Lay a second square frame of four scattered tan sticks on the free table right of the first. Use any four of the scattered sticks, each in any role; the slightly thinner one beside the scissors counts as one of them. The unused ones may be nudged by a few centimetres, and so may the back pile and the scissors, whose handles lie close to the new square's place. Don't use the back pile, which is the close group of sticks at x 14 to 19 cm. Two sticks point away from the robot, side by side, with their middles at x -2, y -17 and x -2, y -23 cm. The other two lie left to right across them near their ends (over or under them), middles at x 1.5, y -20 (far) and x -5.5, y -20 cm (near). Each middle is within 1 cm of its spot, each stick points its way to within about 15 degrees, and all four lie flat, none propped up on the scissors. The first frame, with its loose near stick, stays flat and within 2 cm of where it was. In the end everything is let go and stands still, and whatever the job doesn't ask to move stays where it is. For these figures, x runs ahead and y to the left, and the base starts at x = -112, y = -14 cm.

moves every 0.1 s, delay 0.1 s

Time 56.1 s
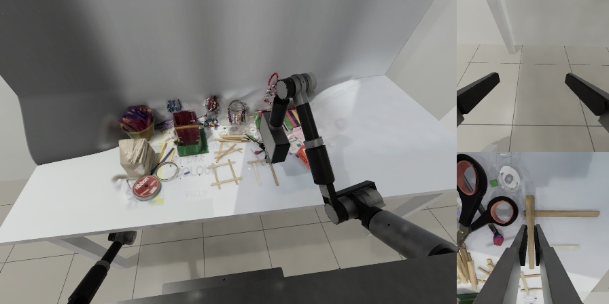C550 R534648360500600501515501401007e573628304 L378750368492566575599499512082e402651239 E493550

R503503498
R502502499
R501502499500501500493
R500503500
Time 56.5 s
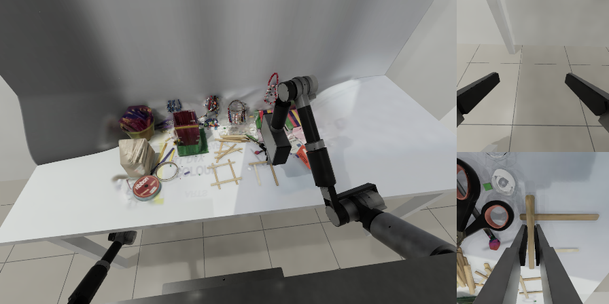C550 R535649359500600501514501401007e574630302 L378750368492566575599499512082e402651239 E493550

R500504500
R501504499
R501504499
R500503500
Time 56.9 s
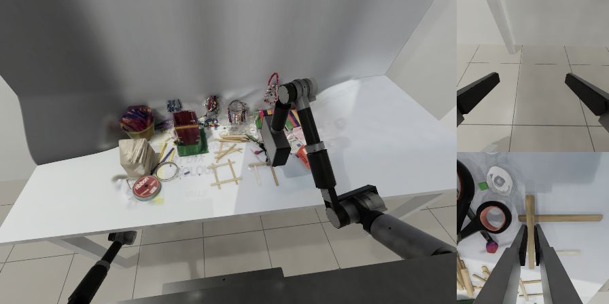C550 R535650359500600501514501401007e574630302 L378750368492566575599499512082e402651239 E493550

R500502500
R501503500
R501504500
R500502499
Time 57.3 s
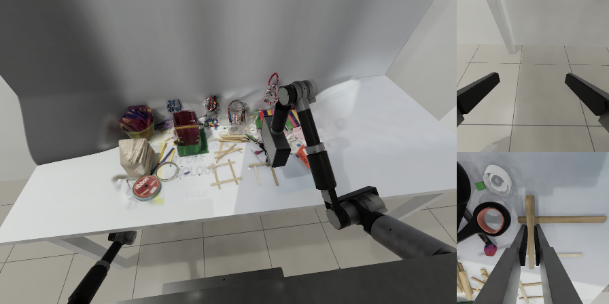C550 R535651359500600501513501401007e574631301 L378750368492566575599499512082e402651239 E493550

hold
hold
hold
R500500501500501500514
R500500500500500500513
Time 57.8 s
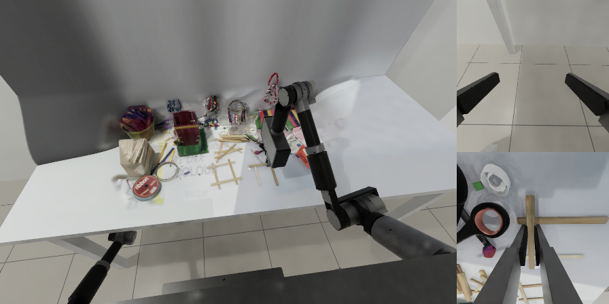C550 R535652359500600501513501401016e574631301 L378750368492566575599499512082e402651239 E493550

hold
hold
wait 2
R498494501
R497488501
